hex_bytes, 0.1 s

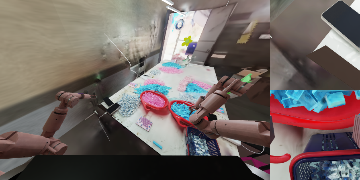R 483 541 359, 0 100 0, 88 0 -47, 65. L -441 524 573, -2 69 73, 100 0 2, 81. Base. Camera 704, 0 61 80, 100 0 0

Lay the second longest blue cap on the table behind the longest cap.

8B789380E7F182080034C80080080080080080000D800800800
